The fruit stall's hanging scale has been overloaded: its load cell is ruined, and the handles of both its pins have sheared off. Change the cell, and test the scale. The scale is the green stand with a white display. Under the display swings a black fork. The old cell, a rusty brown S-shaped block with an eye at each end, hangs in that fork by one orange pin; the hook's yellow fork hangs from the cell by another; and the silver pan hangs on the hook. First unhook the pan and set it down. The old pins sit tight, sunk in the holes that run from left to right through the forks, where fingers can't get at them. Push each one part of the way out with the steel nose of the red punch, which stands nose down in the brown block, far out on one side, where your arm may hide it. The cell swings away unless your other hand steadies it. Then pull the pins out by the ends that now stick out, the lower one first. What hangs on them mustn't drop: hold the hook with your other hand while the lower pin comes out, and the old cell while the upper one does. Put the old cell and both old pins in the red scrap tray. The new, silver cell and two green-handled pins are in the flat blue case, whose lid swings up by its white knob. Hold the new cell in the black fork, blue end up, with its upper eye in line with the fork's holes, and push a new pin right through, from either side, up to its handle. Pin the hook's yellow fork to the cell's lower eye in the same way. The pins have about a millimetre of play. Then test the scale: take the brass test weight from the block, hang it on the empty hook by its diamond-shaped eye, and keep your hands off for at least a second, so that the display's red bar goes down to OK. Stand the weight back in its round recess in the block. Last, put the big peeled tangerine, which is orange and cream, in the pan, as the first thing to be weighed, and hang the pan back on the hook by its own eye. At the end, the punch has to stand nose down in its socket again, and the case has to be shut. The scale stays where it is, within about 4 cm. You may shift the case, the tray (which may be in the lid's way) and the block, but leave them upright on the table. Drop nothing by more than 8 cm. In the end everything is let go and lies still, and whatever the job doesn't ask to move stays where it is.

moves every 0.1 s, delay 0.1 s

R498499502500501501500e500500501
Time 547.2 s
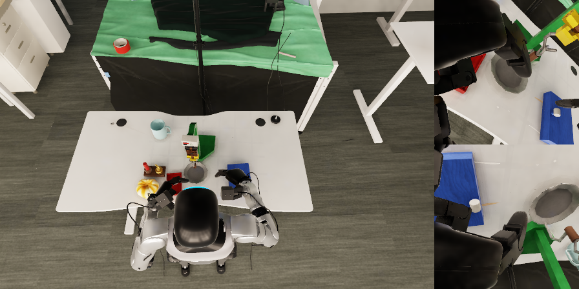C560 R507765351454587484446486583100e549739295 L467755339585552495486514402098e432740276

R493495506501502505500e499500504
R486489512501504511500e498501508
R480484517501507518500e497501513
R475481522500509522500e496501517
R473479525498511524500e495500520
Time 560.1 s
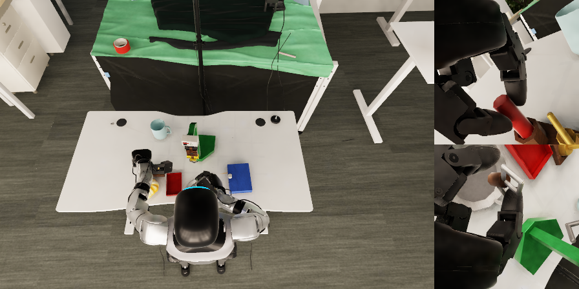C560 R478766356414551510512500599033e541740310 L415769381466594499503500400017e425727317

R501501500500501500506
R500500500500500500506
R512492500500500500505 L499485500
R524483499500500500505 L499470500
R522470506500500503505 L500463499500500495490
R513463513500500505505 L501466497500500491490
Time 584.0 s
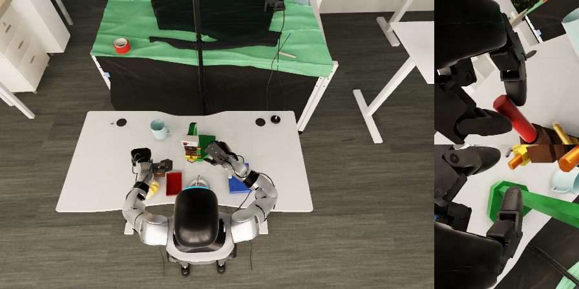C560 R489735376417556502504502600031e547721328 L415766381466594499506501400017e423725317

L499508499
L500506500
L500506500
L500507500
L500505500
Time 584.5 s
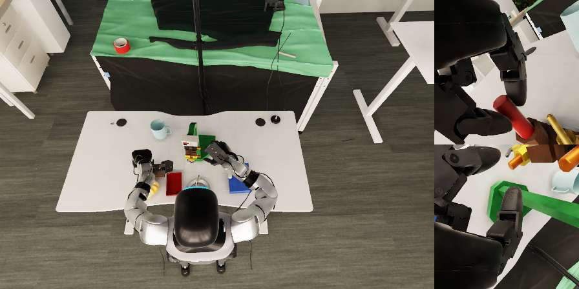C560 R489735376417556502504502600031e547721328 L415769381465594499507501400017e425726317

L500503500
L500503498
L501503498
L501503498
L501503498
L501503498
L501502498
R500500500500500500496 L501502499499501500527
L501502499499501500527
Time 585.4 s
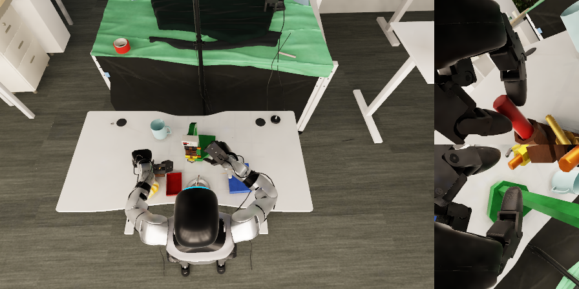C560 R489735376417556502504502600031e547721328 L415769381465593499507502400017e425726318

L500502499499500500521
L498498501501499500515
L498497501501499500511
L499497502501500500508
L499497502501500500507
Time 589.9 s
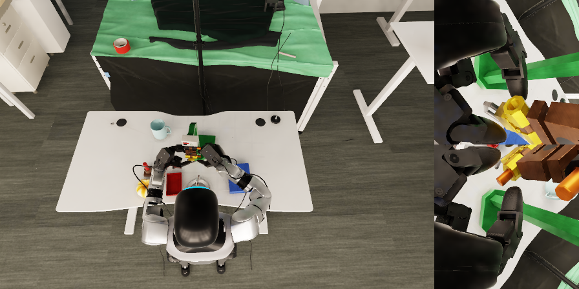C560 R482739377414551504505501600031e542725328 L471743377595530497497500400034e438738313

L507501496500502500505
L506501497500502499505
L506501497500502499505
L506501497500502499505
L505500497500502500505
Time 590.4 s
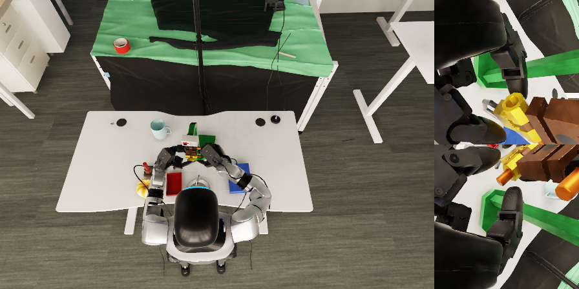C560 R482739377414551504505501600031e542725328 L472743377595530497497500400034e438738313

L503500498500501500505
L502499499501501500505
L501500499500500499505
L501500500500500500505
R500500500500500500470 L500500500500500500464
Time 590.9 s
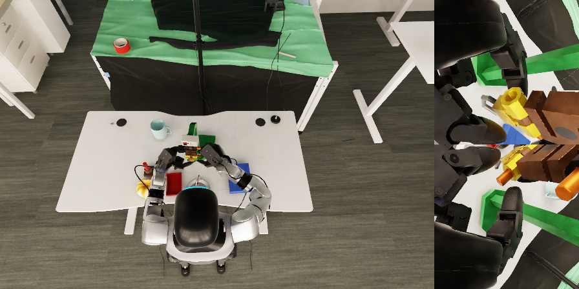C560 R482739377414551504505501600031e542725328 L473743377595530496495500400034e438738313

R500500500500500500470 L499500500500500500464
R500500500500500500481 L499499500500500500476
R500500499500500500494 L499500501500500500486
R500500499500500500494 L499500501500500500486
R500500499500500500494 L500500500500500500486
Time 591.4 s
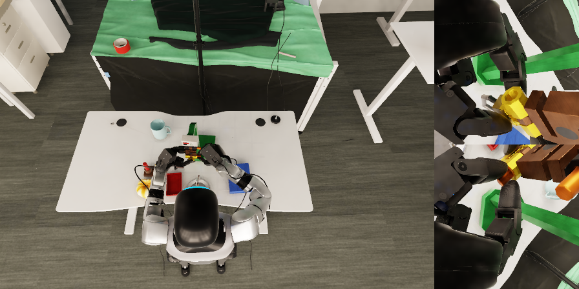C560 R482739377414551504505501600010e543725328 L473743376595530495495500400017e438738312

R505500499
R511500499
R515501499
R516500500
R514500500
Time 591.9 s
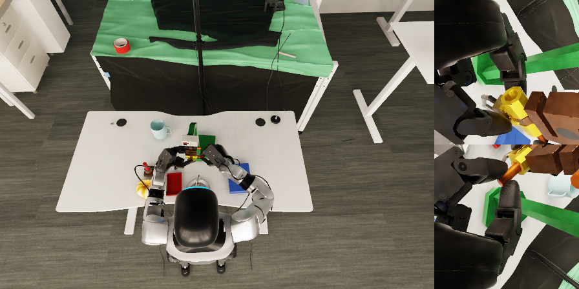C560 R486740376414551504505501600010e545725327 L473743376595530495495500400017e438738312

R511498499
R510498500
R506498500
R506497501
R507498501
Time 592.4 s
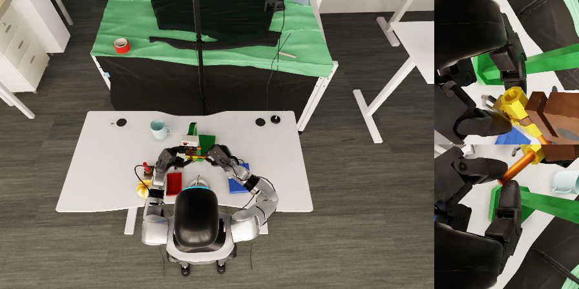C560 R490740376414551503505502600009e548724325 L473743376595530495495500400017e438738312

R509498500
R508497501
R505496502
R502496502
R502497502
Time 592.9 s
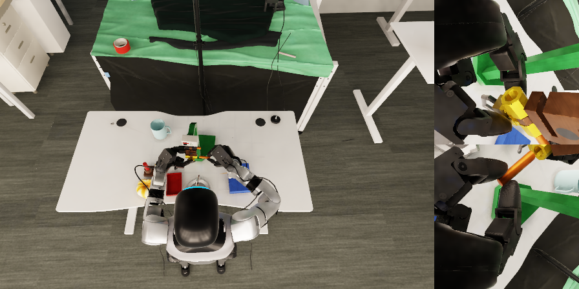C560 R492740376414551503504502600009e550724324 L473743377595530495495500400017e438738312

R502497502
R502497502
R501498501
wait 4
R512497491 L500508500
R523494482 L500516500
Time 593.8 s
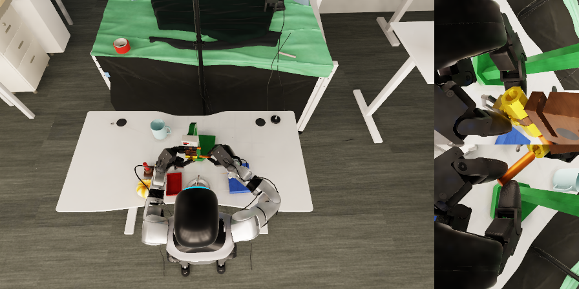C560 R493740376414551504505501600009e551723323 L473744377595530496495500400017e438738312

R524492478 L500520501
R509492485500498502495 L499522497500500508490
R500494494 L497523493500499516490
R498497498 L496521491501499522490
L495517492501499523490
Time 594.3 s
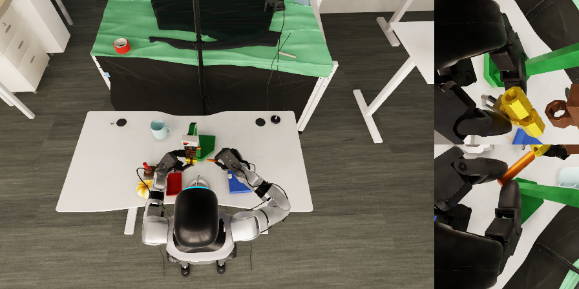C560 R501738370414551504505500600009e557721317 L472752375591540496496500400017e438739311

L495516494500499524490
L494516495500499524490
L493517496500498524490
L493517497500498524490
L492517500500498524490
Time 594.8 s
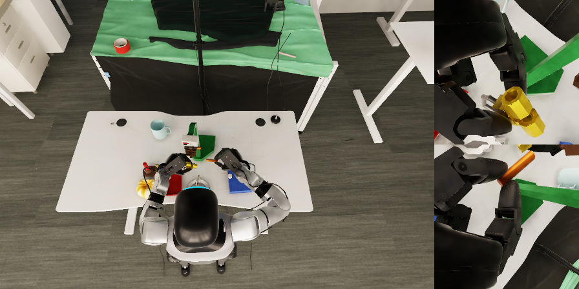C560 R500737370414551504505501600009e557721317 L469759372572569497497499400017e435739309

L491517502501498524490
L491516505502498524490
L491516505501498524490
L490516508501498525490
L490517508501497525490
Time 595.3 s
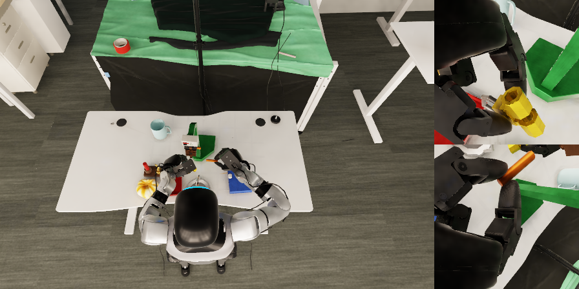C560 R500738370414551504505501600009e557721317 L467766373545589498499498400017e435737312

L490517510501497525490
L490517511501498525490
L489517514501498525490
L488517514501497525490
L489518512501497520490
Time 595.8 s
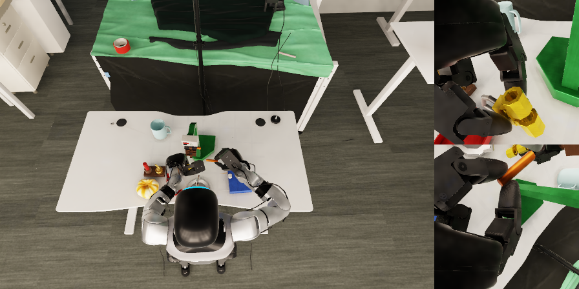C560 R500738370414551504505501600009e557721317 L464773377512599498501498400017e440735319

L490518508501498515490
L492515506501499511490
L494511506502500508490
L496506506502500506490
L496506504501500504490
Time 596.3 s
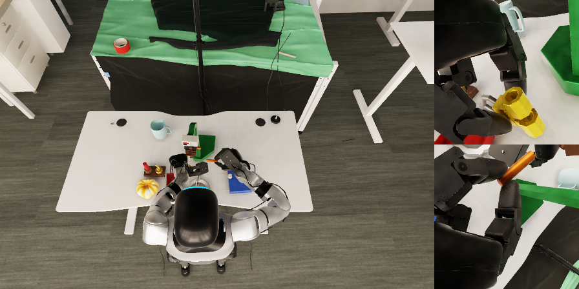C560 R500738370414551504505501600009e557721317 L462780380495600497503498400017e446734322

L498506503501500503490
L498506503
L498506503
L499505502
L499502502
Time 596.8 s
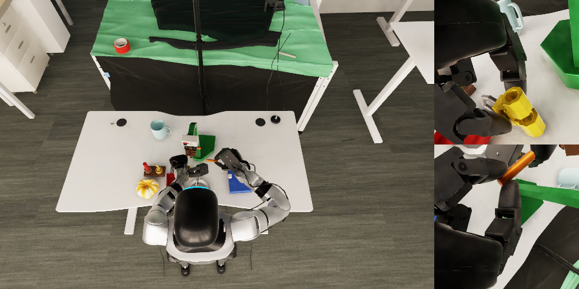C560 R500738370414551504505501600009e557721317 L461783380493600498503498400017e448734322

hold
hold
hold
L500500501500499501527
L500500501500499501527
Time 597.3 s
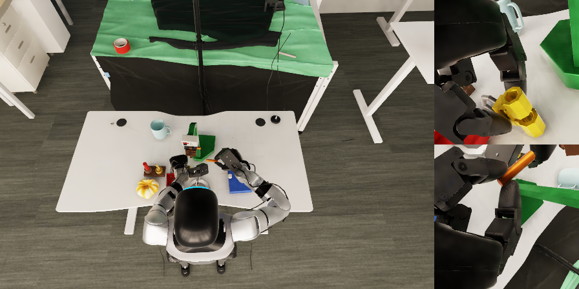C560 R500738370414551504505501600009e557721317 L461783381492600498503499400017e449733323

L499500500500500501520
L499500501501500500514
L500499501501500500510
L499500500500500500508
L499501499500500500507
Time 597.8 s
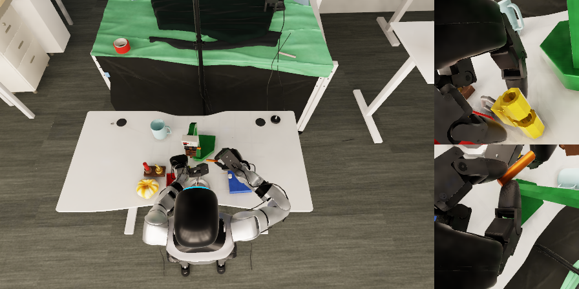C560 R500738370414551504505501600009e557721317 L461783381492600499503499400032e449733323

L500501499500500500506
L500501499500500500506
L501486498500500499506
L502471495500500497505
L504459495501500496505
L508459488501501491505
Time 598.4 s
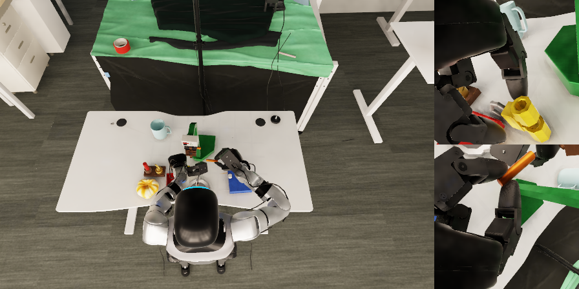C560 R500738370414551504505501600009e557721317 L461778380494600498504498400034e445734322

L508462482501501486505
L506470483502500486505
R487504493500498498495 L507472486502500486505
R475508485500497496495 L504473487502499486505
R467511479500495495495 L502473487502499485505
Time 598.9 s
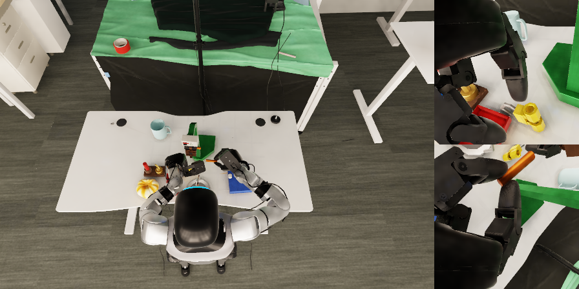C560 R499738369414551504505501600009e556722317 L464764372512599498502498400034e436734317

R467511477500495495495 L503475488502499484505
R466512477499495494495 L504477489501499484505
R466512477499494494495 L503479489501499484505
R479509485500496496495 L502478488501499482505
R492505492500498497495 L502477487501499480505
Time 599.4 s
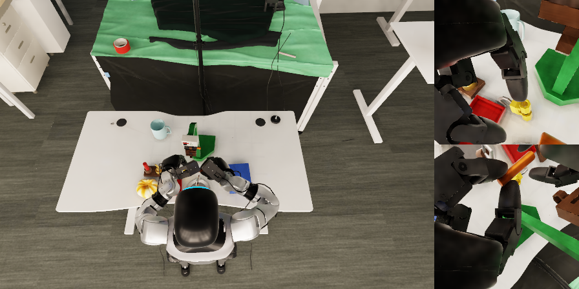C560 R485743360418557498498501600009e549727321 L466755367535594500503499400034e432736312

R498501497 L503477489502499478505
R497500497 L504478490502499477505
R496499497 L505480491502500477505
R496499497 L504481492502500478505
R497500498 L502487495501500485505
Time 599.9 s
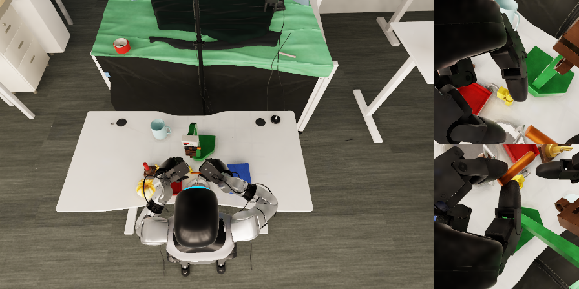C560 R484744359419559498498501600009e548728322 L468747361563578501503499400034e433740304

R498500498 L502489496501500487505
L502491495501500487505
L503491494500500486505
L501493497501500490505
L502494497501501491505
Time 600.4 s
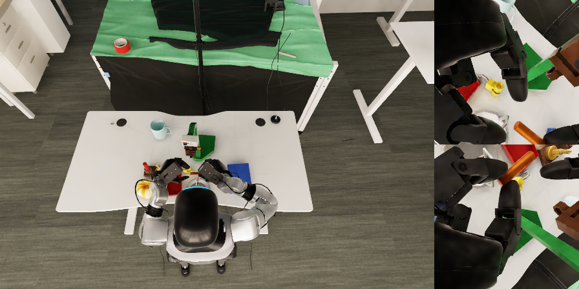C560 R483743359419559497497501600009e548728322 L469743360577564503504500400034e435742300

L502494496500501490505
L503493495500501488505
L503494495500500488505
L502496496500500492505
L501498498500501497505
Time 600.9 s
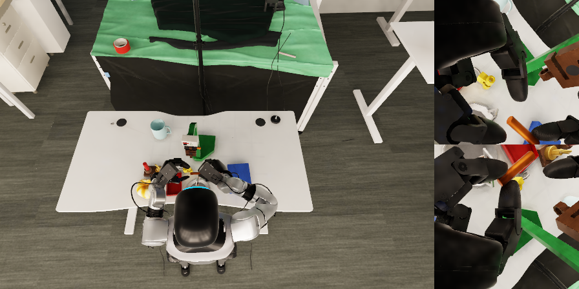C560 R483743358419559497497501600009e548728322 L469740359585552504504500400034e438743298

L501499498500501499505
L501499498500501499505
L501500498500501499505
L501500499500501499505
L500500499500500500505
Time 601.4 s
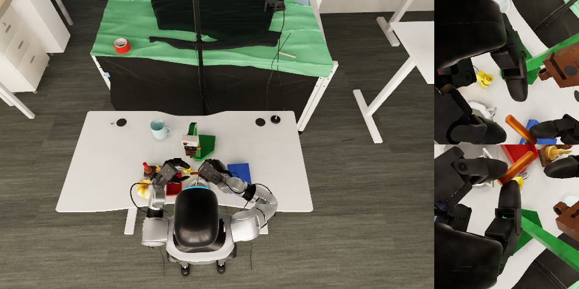C560 R483743358419559497497501600009e548728322 L470740358586550503504501400034e438744297

L500501499499500500505
L500501500499500500505
L500501500500500500505
L500500500500500500505
L500500500500500500505
L505503500500500500495
L509505500500500500495
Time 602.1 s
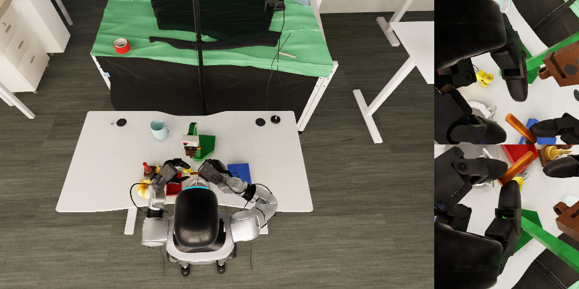C560 R483743358419559497497501600009e548728322 L470740358586550503503501400034e438744297

L511506500
L507504500
L505504500
L506505500
L507505500
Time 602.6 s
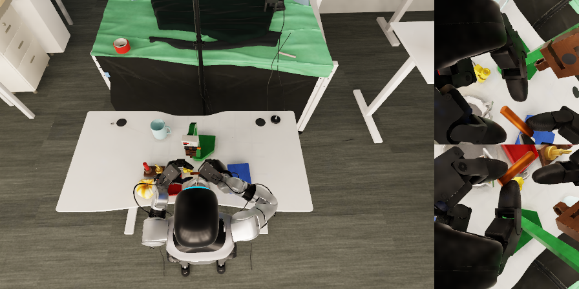C560 R483743358419559497497501600009e548728322 L473741358587549502503500400034e440744297

L507505500
L506504500
L504503500
L502502500
hold
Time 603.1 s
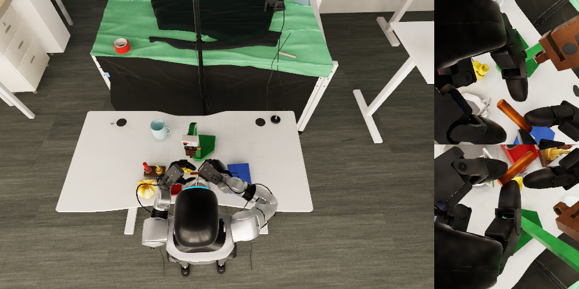C560 R483743358419559497497501600009e548728322 L476743358587549502503500400034e441744297

hold
hold
L501501500500500501468
L500500500500500501468
L500500500500500501480
L500500501500500500494
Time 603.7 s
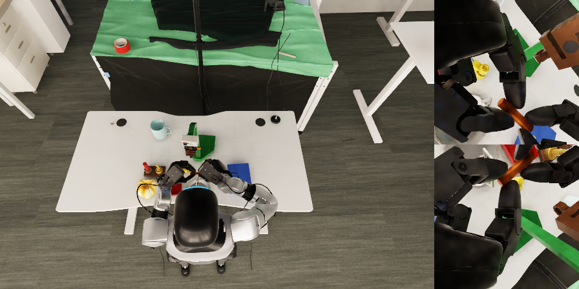C560 R483743359419559497497501600009e548728322 L476743358586550502503500400009e441745297

L500499501500500500494
L500499501500500500494
hold
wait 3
R500500500500500500526
R500500500500500500526
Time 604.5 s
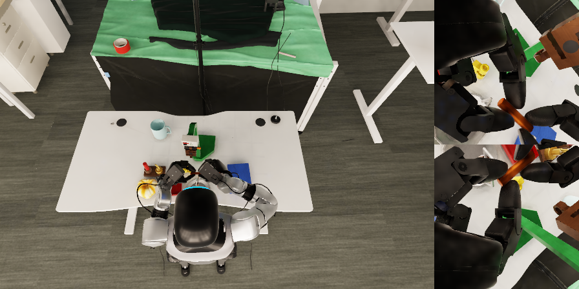C560 R483743359419559497497501600010e548728322 L476743358586550502503500400009e441744297

R500500500500500500519
R500500501500500500513
R500500500500500500510
R500500500500500500508
R500500501500500500506
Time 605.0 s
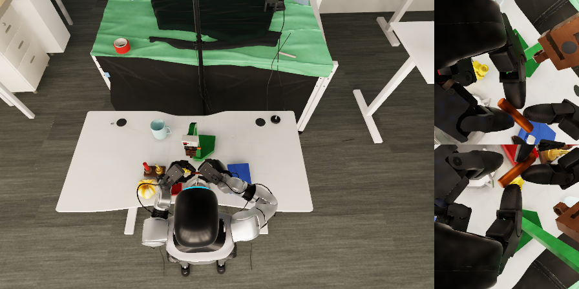C560 R483744358419559497497501600024e548728322 L476743358586550502503500400009e441744297

R500500501500500500506
R500500501500500500505
R500500501500500500505
R510493501500500500505
R520486501500500500505
R517475510500502503505
R507470518500504505505
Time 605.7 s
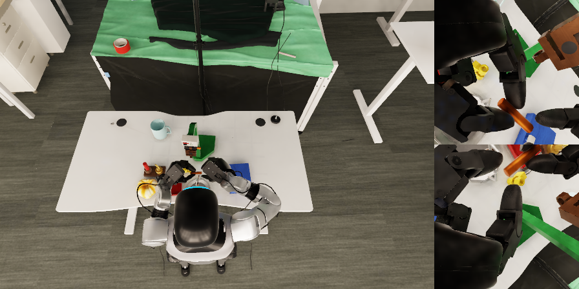C560 R487741360419559498498501600025e550725322 L476743358586550502503500400009e441744297

R503473521500505505505
R504474523499506504505 L492508504499498506494
R504472524499506504505 L484516508499496511494
R504473523499506504505 L480519510499496513494
R504471520498506503505 L480519510499496514494
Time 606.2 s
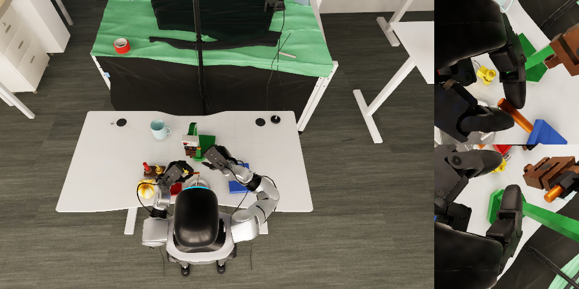C560 R488728369416553503504499600025e549720327 L472747360582557504506499400009e440744297

R504467518499505503500 L479520512499495515494
R503468515499504503500 L480519511499495514494
R503482509498503502500 L478521512498495515494
R502494503498502501500 L474523514498494518494
R502499501 L479517511499495514494
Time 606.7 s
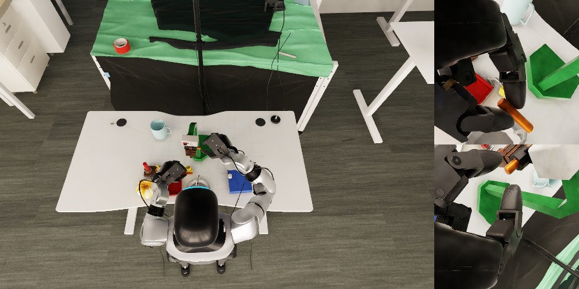C560 R488716375414551508509500600025e546715333 L463756364568573507513497401009e436742299

R502498501 L479518511499495514494
R501499500 L475521513499494516494
L478517512499495514494
L477518512499495515494
L476519513499495516494
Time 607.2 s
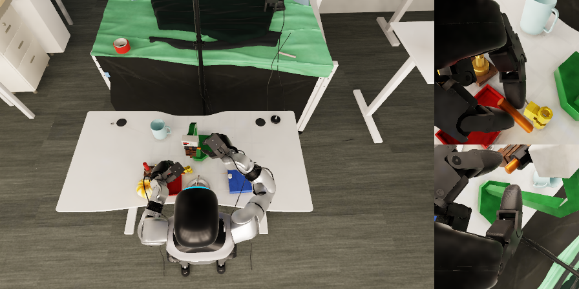C560 R489716375414551508510501600025e545714333 L455765368551585508521497402009e434741302

L478517511499495515494
L482517509500496511494
L485517508500497509494
L487516508500498508494
L490513506501498506494
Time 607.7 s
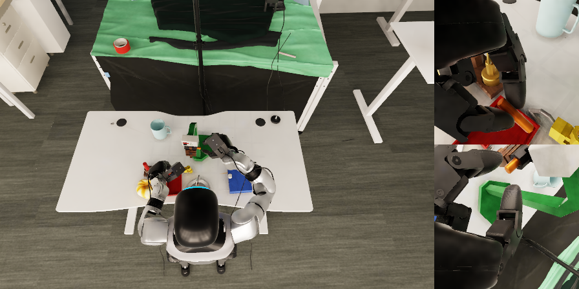C560 R489716375414550508510501600025e545714333 L447774371536593508527498404009e434740305

L493507505501499504494
L496505504
L497505504
L498505504
L498505504
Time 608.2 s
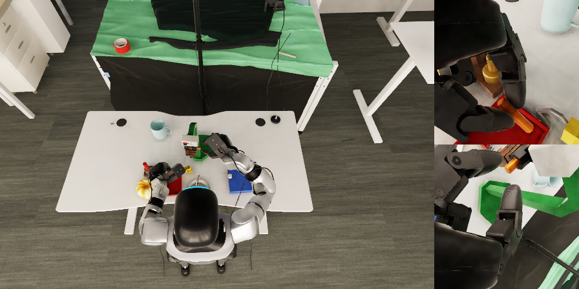C560 R489716375414550508510501600025e545714333 L446778371532594508527499404009e435740306

L498505504
L499505504
L499502504
L498499504
L498497503
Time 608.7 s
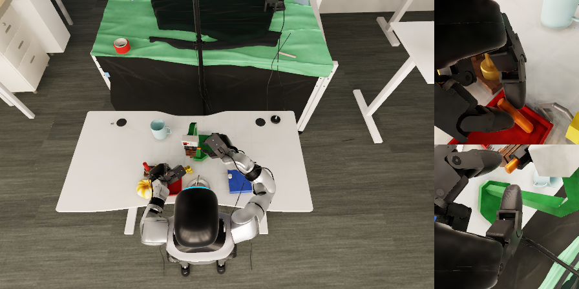C560 R489716375414550508510501600025e545714333 L445781372531595508527499404009e436740306

L498497503
L498497503
L498497503
L498497503
L499498502
L499499501
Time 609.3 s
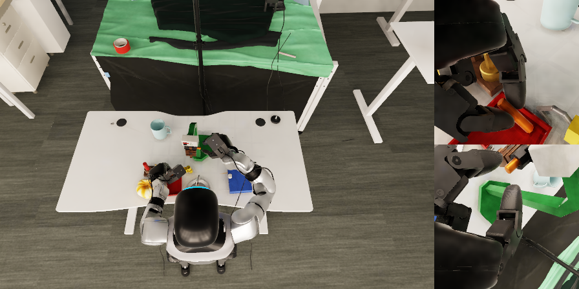C560 R489716375414550508510501600025e545714333 L445781372531595509527500404009e436740306

hold
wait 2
L500500500500500500535
L500500500500500500535
L500500500500500500527
L499500500500500500518
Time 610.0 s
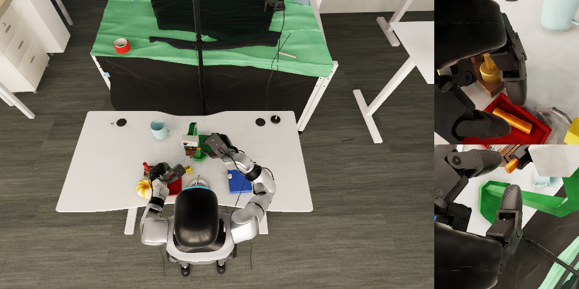C560 R489716375414550508510501600026e545714333 L445781372531595509527500404024e436740306

L499500500500500500512
L500500500500500500509
L501500500500500500508
L501500500500500500507
L500500500500500500506
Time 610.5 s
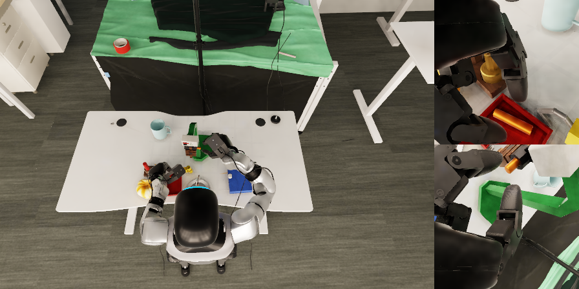C560 R489716375414550508510501600026e545715333 L445781372531595509528500404033e436740306

L501500500500500500506
R497502501 L502485500500501498505
R493504502 L503470500500501496505
R490506502 L503462500501501495505
R488508502 L505466500501502489505
R486509503 L508469500501504483505
